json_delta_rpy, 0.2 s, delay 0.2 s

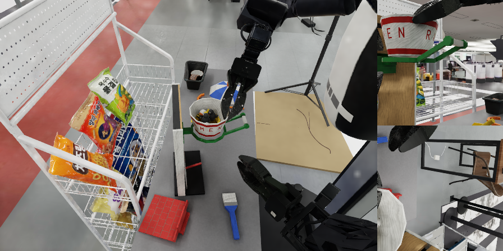R 390 100 310, 27 80 -54, 96 -18 21, 5. L 342 194 233, 66 -75 1, 1 -1 -100, 29. Camera 433 588 763, 9 -69 -71, -99 -13 -1

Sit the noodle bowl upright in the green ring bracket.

{"right": {"position": {"x": 0.6, "y": 0.4, "z": -7.0}, "rotation": {"roll": 0.1, "pitch": -0.2, "yaw": 0.0}, "grip": 0.00}, "left": {"grip": 0.32}}
